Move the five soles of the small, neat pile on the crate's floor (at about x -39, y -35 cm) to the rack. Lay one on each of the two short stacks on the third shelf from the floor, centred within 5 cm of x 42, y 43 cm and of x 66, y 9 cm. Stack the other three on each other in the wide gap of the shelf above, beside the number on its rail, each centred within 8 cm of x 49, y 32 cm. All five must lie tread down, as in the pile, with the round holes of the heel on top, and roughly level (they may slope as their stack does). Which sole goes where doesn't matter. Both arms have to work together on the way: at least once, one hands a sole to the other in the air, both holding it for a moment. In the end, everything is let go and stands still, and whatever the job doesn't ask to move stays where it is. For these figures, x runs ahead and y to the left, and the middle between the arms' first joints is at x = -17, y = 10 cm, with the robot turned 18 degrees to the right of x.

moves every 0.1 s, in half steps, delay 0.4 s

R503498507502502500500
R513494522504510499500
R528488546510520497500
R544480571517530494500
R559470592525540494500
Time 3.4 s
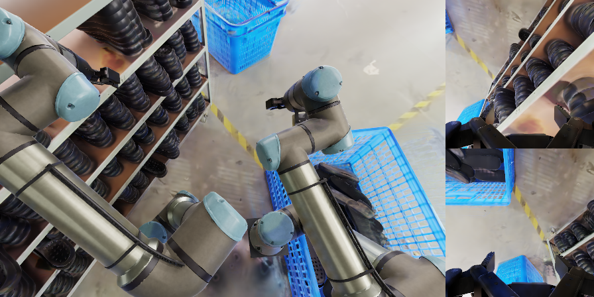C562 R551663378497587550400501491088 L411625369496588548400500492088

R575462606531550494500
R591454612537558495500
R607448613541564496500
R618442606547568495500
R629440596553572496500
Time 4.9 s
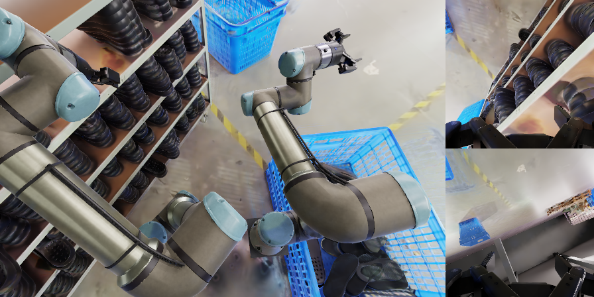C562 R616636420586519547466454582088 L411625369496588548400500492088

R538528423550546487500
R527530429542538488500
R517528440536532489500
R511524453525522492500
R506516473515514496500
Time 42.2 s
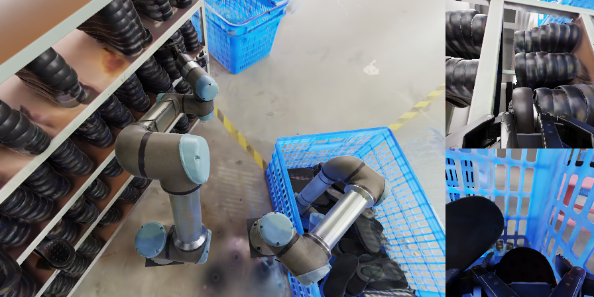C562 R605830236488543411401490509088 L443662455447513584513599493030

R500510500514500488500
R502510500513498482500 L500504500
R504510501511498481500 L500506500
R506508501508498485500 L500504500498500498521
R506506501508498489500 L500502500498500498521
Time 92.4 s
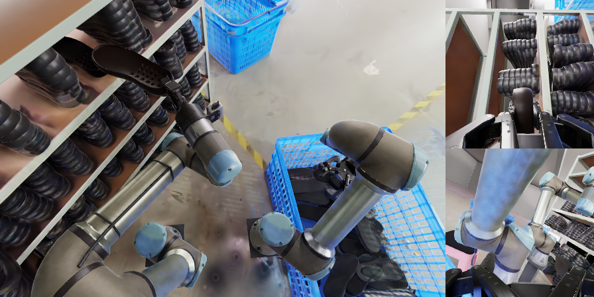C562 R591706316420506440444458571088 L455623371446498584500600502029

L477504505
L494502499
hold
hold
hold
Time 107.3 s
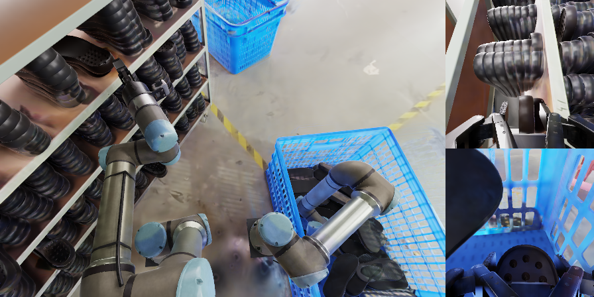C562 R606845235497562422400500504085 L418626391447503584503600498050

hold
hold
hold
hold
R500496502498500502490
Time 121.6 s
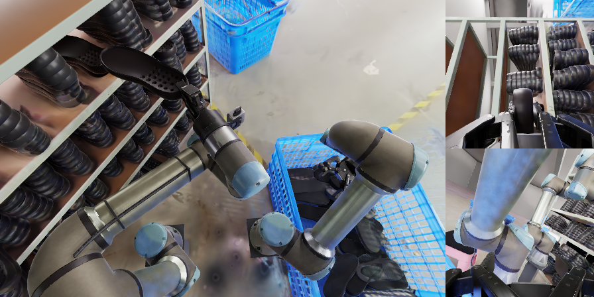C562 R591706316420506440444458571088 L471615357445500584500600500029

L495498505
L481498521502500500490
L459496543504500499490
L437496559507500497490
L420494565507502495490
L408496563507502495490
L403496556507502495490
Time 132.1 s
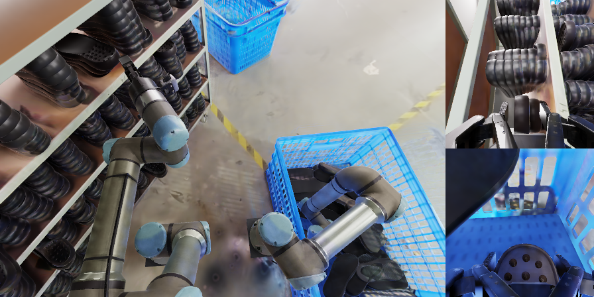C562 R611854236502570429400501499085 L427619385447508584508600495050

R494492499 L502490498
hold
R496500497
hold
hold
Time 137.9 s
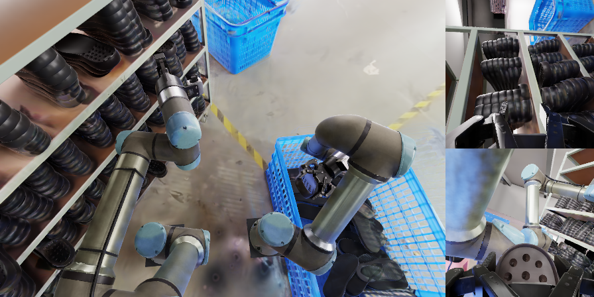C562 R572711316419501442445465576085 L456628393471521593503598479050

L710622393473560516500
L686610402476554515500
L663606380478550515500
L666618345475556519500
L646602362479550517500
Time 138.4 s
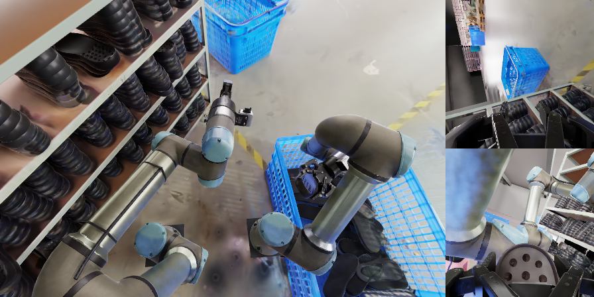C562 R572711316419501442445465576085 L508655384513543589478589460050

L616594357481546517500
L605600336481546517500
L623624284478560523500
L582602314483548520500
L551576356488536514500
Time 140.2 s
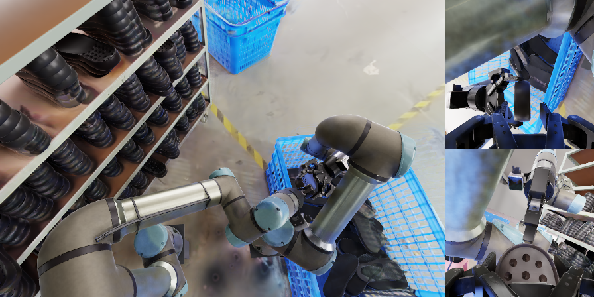C562 R572711316419501442445465576085 L569705313552576540426563475050

hold
hold
L500498502500500500472
L500498502500500500472
L500498500500500500472
L500498500500500500486
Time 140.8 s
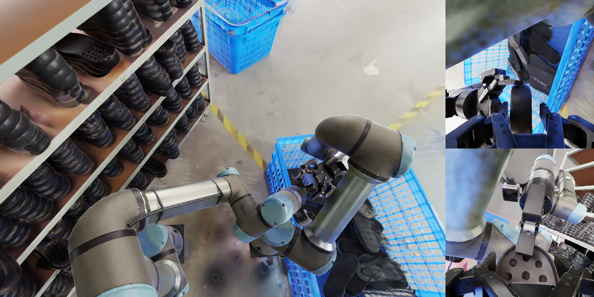C562 R572711316419501442445465576085 L573713317551576540426563475050

L500502500500500502493
L500502500500500502493
L500502500500500500493
hold
hold
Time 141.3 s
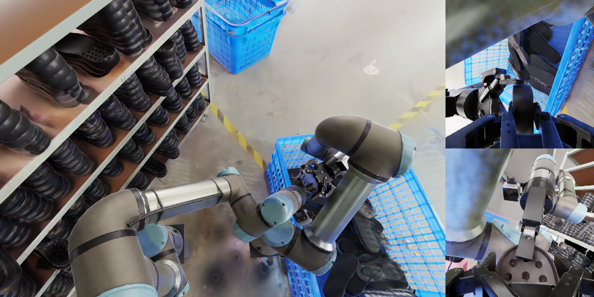C562 R572711316419501442445465576085 L573712317551576540426563475029

hold
hold
R500500500500500500514
hold
hold
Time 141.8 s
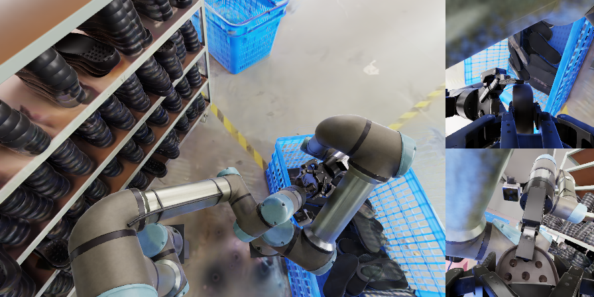C562 R572711316419501442445465576085 L573712317551576540426563476029

hold
R500498500
R500494498
R505486497
R509480495
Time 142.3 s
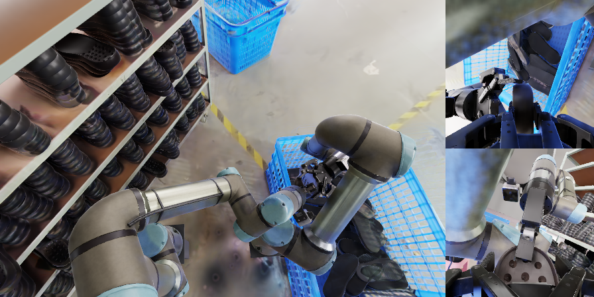C562 R572710316419501442445465576088 L573713317551576540426563475029

R514478500
R516482502
R516484504
R516484504
R520482503
R524480502
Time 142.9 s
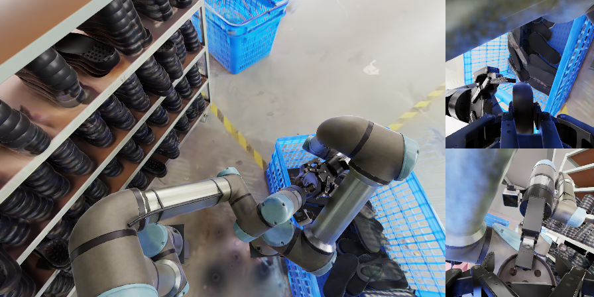C562 R574707316419501442445465576088 L573712317551576540426563475029

R518484501
R518484501
R520484501
R520484501
R510492501
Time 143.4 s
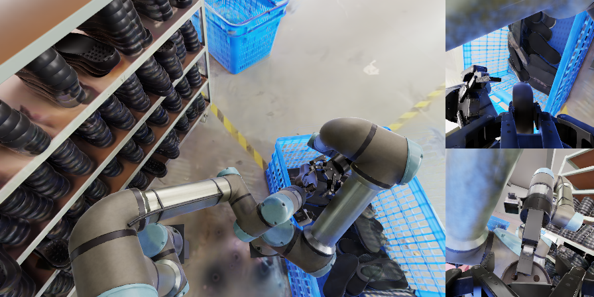C562 R578703316419501442445465576088 L573712317551576540426563475029

hold
hold
hold
L495496503500498500490
L485486518498488502490
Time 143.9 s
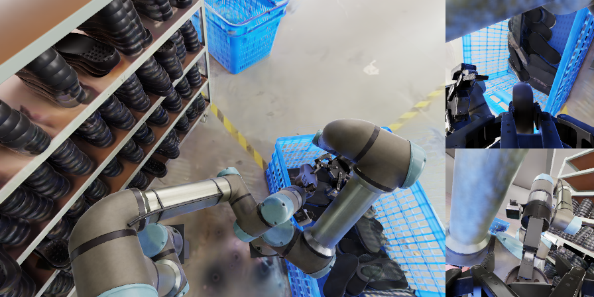C562 R581700317419501442445465576088 L573712317551576540426563475029

L466472539496476501490
L447454561496462499490
L424438576496450499490
L405422585496440499490
L382408590496432497490
L360396587501426496490
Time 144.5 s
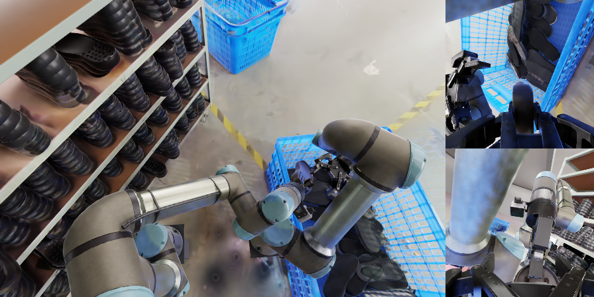C562 R581700317419501442445465576088 L569710322547577543429562467029

L337384579503420494490
L319376564507416493490
L305370548511416492490
L295366531518416490490
L288364511522420491490
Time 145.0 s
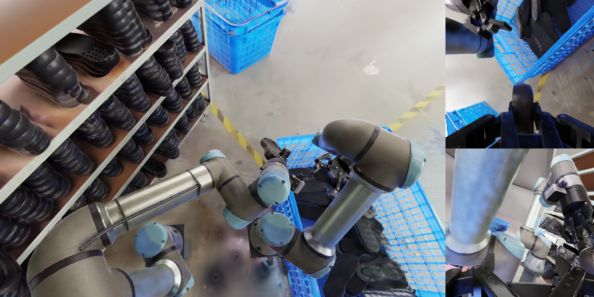C562 R581700317419501442445465576088 L544691341521578559455562435029

L289368489524422491490
L296372470525428494490
L310380456529434494490
L324390446529442496490
L345404441529448496490
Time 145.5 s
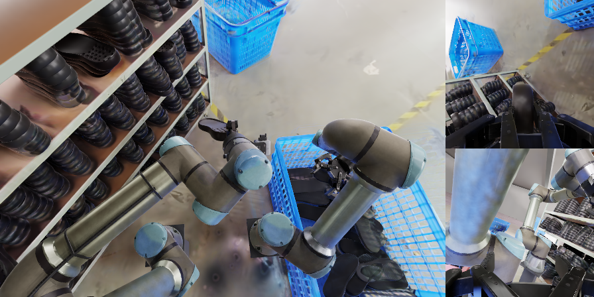C562 R581700317419501442445465576088 L498661349482570569507571430029

L367418440525456498490
L395434444523466497490
L422450456516476498490
L453470473512486500490
L480486487504494501490
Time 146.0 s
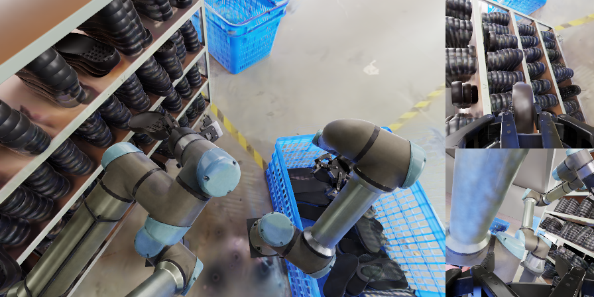C562 R581700317419501442445465576088 L457636338451556566539582459029

L495496495
hold
hold
hold
hold
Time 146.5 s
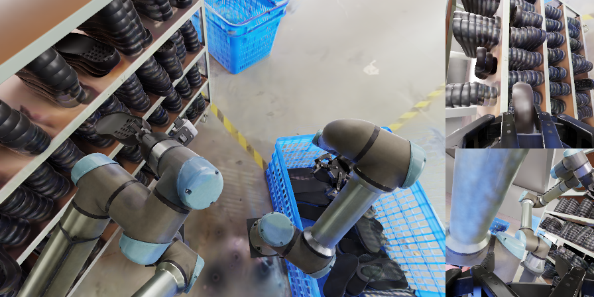C562 R581700317419501442445465576088 L443628331441550564545586474029

L500500502
L497504506502500502490
L492510513
L487516516503502505490
L483520520505502505490
L479524521507502507490
L472526522507500509490
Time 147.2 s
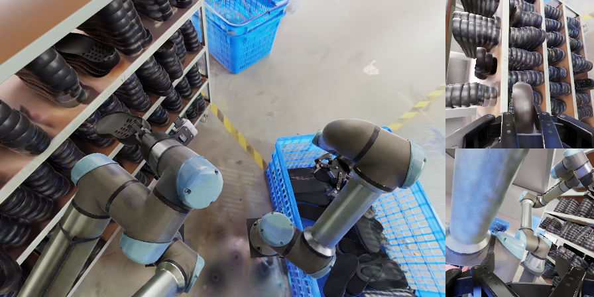C562 R581700317419501442445465576088 L443628331441550564544586474029

L467528517506500511490
L464528513508500511490
L461526506508500513490
L461526502508498513490
L462524496506498515490
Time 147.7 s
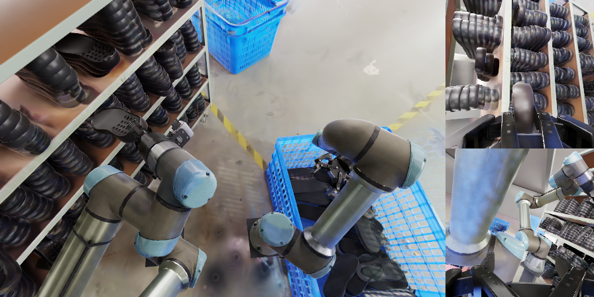C562 R581700317419501442445465576088 L438633336440544567539589477029

L465522493506496513490
L469518491504498513490
L477516493503498508490
L485510494501498506490
L494504497
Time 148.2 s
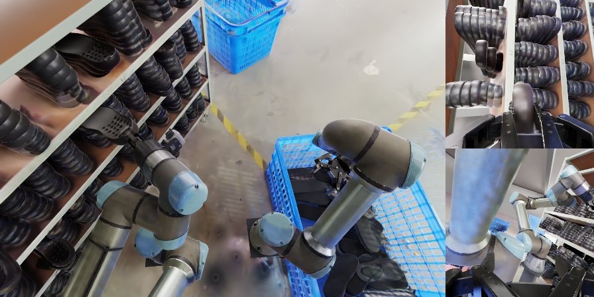C562 R581700317419501442445465576088 L430639337435533568530594483029

hold
hold
hold
hold
L499504504
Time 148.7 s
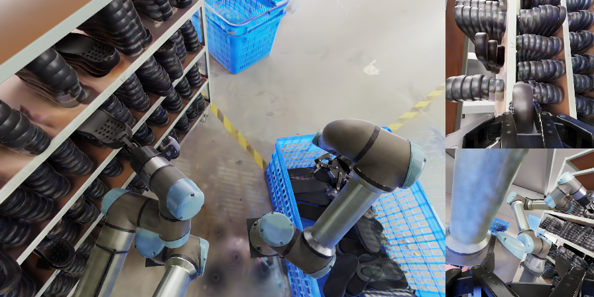C562 R581700317419501442445465576088 L426641335432528568525596486029

L494510513502498500490
L486518528502496500490
L476526541502494502490
L466532550501492504490
L456534550503490507490
L449534547505490507490
L444530538505490509490
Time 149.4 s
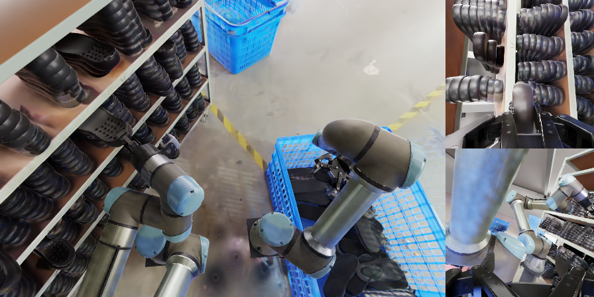C562 R581700317419501442445465576088 L424643339431527567525596487029

L445526530504492511490
L450522521503492510490
L460516512503494510490
L475510506501496506490
L488504502
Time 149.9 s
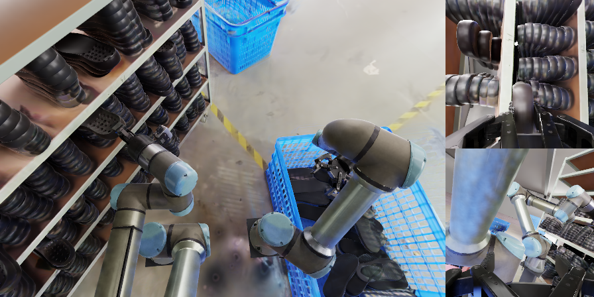C562 R581700317419501442445465576088 L414650349425521563520598492029

hold
hold
hold
hold
L495502503
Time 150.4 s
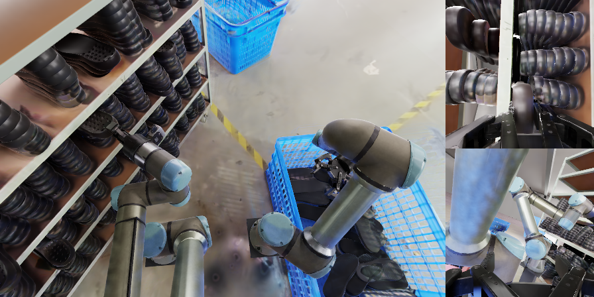C562 R581700317419501442445465576088 L407653351422516560515599494029

L488508512
L476516525502504500490
L465524535502506500490
L454524538502508500490
L448524539502508500490
L444522534502508502490
L445518530503508507490
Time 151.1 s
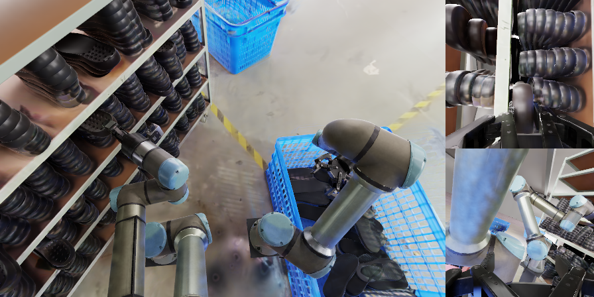C562 R581700317419501442445465576088 L404655354422515561515599494029

L448514523501508508490
L455512516501506506490
L466508509501506506490
L479504505
L490502503
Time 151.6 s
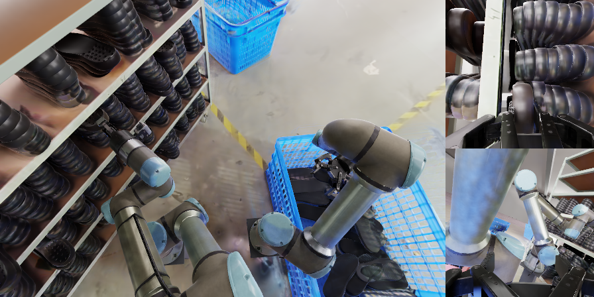C562 R581700317419501442445465576088 L392660362426512566512599495029

hold
hold
hold
hold
L500504500498500498490
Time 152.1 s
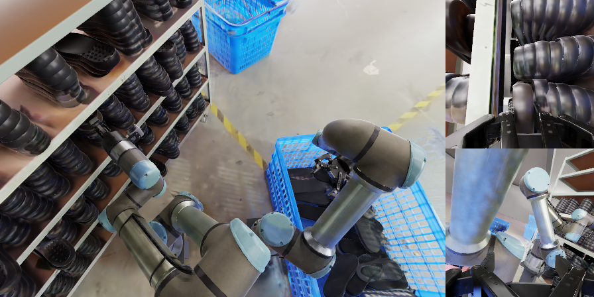C562 R581700317419501442445465576088 L386661364428510569509600495029

L500510500497500495490
L500512500
L500508500499500496490
L500504500500500498521
L500502500500500498521
L500498500500500500521
L500502500500500500513
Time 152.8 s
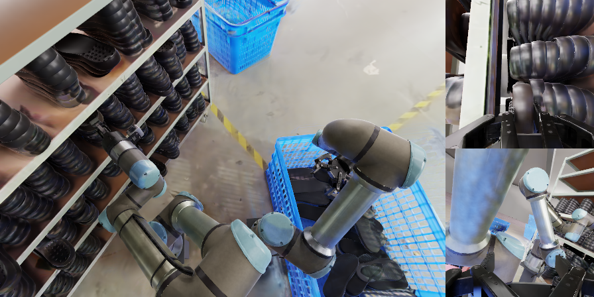C562 R581700317419501442445465576088 L386663364428512569511599494029

L509500493
L520498487
L522500487
L524500487
L524502487
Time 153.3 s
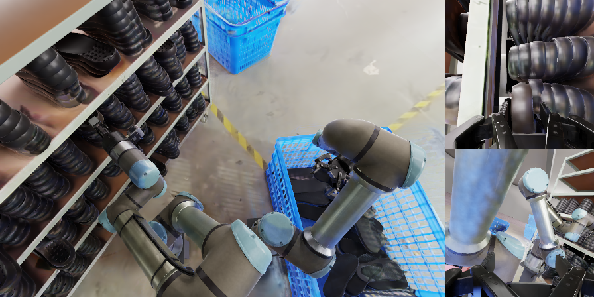C562 R581700317419501442445465576088 L386663364428513569512599494050

L524502485
L522500489498500498525
L520500489498500500525
L520498489500500500524
L516498490500500500513
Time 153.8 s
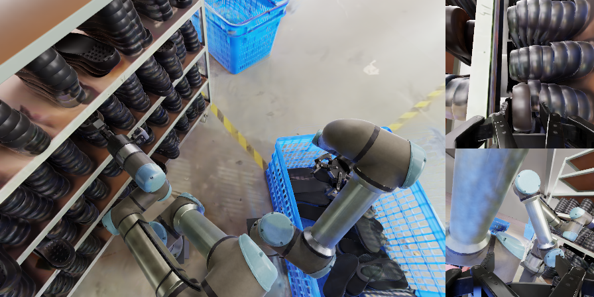C562 R581700317419501442445465576088 L392663361428512569511599494050

L515498492
L515498494
L513498492
L513498494
L511498494
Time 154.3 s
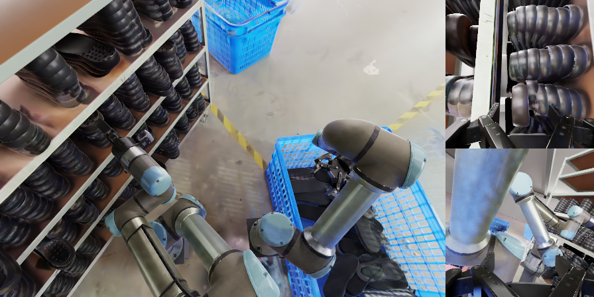C562 R581700317419501442445465576088 L396663359428513569512599493075

L511500496
L507500495
L511492494500500500513
L518484490500500500513
L520480491500500500512
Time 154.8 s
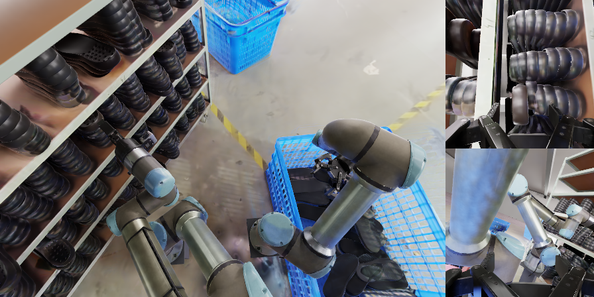C562 R581700317419501442445465576088 L399662357429513569512599493075

L511488494
L504496499
hold
hold
hold
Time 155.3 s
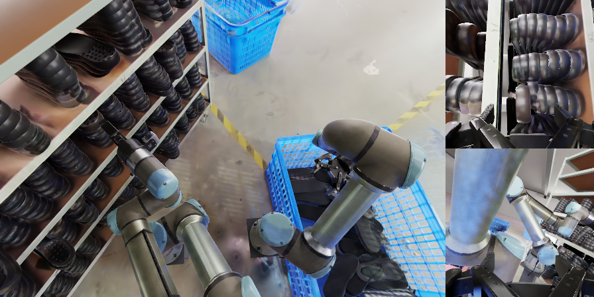C562 R581700317419501442445465576088 L402660355428513569512599493088

hold
hold
hold
hold
hold
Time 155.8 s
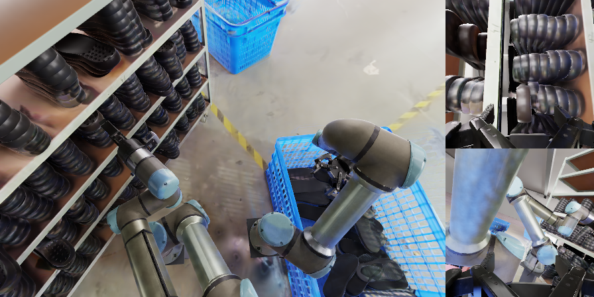C562 R581700317419501442445465576088 L402660355428513569512599493088

hold
hold
hold
hold
hold
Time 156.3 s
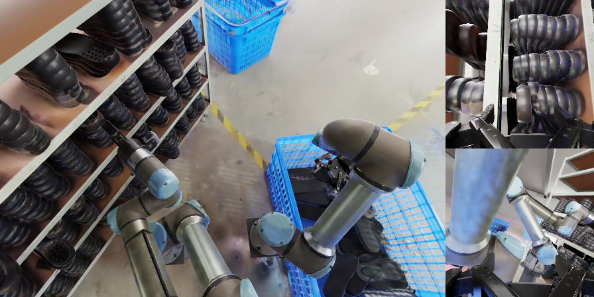C562 R581700317419501442445465576088 L402659355428513569512599493088

hold
hold
hold
hold
hold
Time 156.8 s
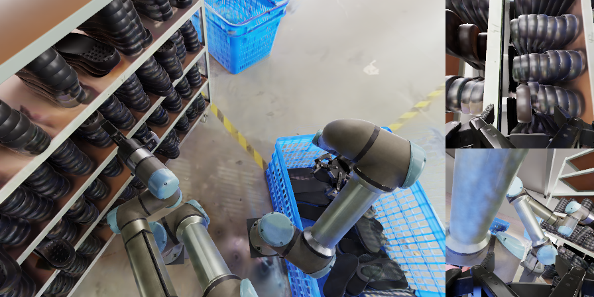C562 R581700317419501442445465576088 L402659355428513569512599493088

done
